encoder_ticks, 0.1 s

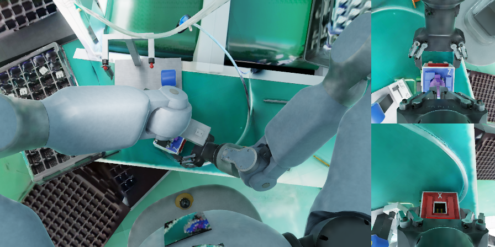R joints -156 -53 56 125 -104 -20 -46, 304 -47 34, 50 51 -70, -71 70 0, 76. L joints 130 85 -81 -108 -46 37 37, 321 -30 103, 3 2 -100, -72 69 -1, 7. Camera 154 -17 1129, 17 -6 -98, -33 -94 0
278,1445,2685,3469,870,1821,1529,76,3533,3018,1131,818,1529,2474,2468,7

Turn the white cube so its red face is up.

278,1445,2685,3469,869,1821,1528,63,3532,3031,1145,820,1512,2466,2449,0
